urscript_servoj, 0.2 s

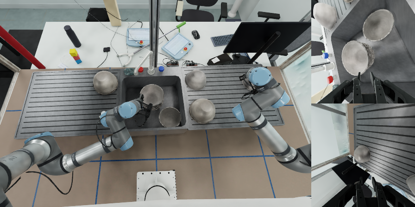R joints 71 -69 116 -104 91 -165, 657 -575 414, 52 -45 -73, -8 82 -56, 36. L joints -37 -129 -103 -100 -93 41, 560 92 223, 48 -17 -86, -80 30 -51, 35. Camera 164 29 1186, 37 -3 -93, -3 -100 2
servoj([1.2475, -1.2079, 2.0270, -1.8143, 1.5906, -2.8753]) # right
rq_move(151) # right
servoj([-0.6377, -2.2566, -1.8017, -1.7373, -1.6152, 0.7236]) # left
rq_move(153) # left

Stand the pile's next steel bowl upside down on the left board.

rq_move(149) # right
servoj([-0.5898, -2.2692, -1.7857, -1.7883, -1.5814, 0.7499]) # left
rq_move(152) # left
